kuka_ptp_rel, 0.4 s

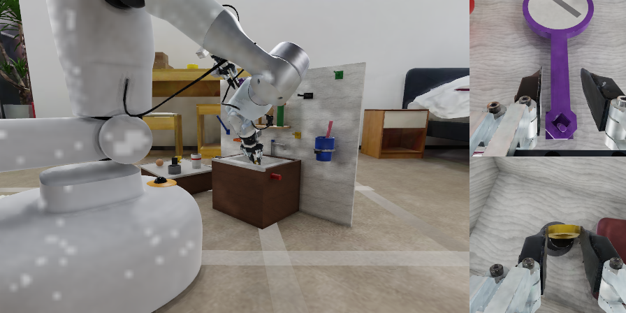R joints -13 58 -49 94 85 -27 42, 540 2 220, 57 29 -77, 40 -91 -4, 24. L joints -90 -67 129 -109 10 -6 30, 592 200 547, 64 5 -77, -9 100 0, 31. Camera -212 -768 448, 62 76 -18, 77 -63 0

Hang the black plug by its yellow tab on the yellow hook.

R: PTP_REL {A1 2.12, A2 -8.39, A3 5.05, A4 3.83, A5 8.67, A6 4.08, A7 -2.47}
R: GRIP(6.9)
L: GRIP(30.6)
